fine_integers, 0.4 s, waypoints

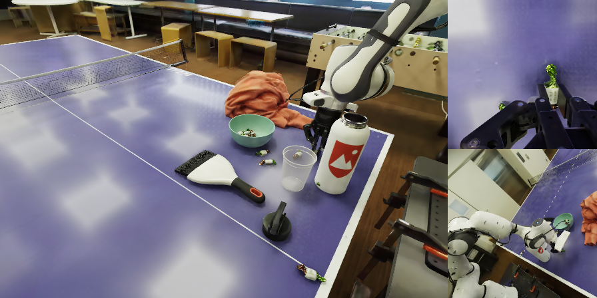R 473 -156 18, -1 13 -99, -100 8 2, 17. Camera 328 588 506, 48 -65 -58, -79 -61 2
47323,-15561,1769,-20711,22525,1583,1698

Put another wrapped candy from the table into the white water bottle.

45652,-14450,18967,-20955,22753,866,5
